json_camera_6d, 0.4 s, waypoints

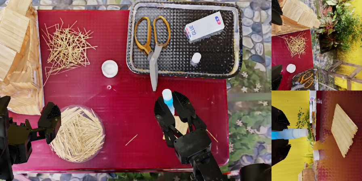R 76 22 1028, -40 -79 47, -91 41 -9, 15. L -224 15 893, 12 -62 77, 99 14 -4, 82. Camera 1108, 0 -23 -97
{"right": {"position": [0.076, 0.022, 1.028], "rotation": [0.117, 0.465, 0.878, -0.908, 0.408, -0.095], "gripper": 0.015}, "left": {"position": [-0.224, 0.015, 0.893], "rotation": [0.081, -0.768, -0.635, 0.989, 0.140, -0.043], "gripper": 0.082}}

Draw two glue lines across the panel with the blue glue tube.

{"right": {"position": [0.074, 0.027, 1.057], "rotation": [0.118, 0.467, 0.877, -0.909, 0.406, -0.094], "gripper": 0.000}, "left": {"position": [-0.224, 0.015, 0.893], "rotation": [0.081, -0.768, -0.635, 0.989, 0.140, -0.043], "gripper": 0.082}}
